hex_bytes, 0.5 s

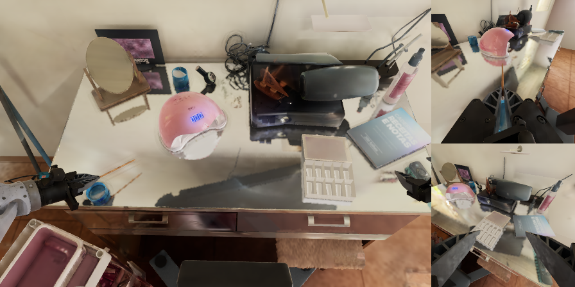R 410 631 330, -28 59 75, 93 -2 37, 82. L -366 797 394, 67 52 53, 61 2 -79, 3. Camera 860, -3 84 54, 100 4 0

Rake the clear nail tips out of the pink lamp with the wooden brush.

80080080080080080001393D9639EFA788466ACFFF
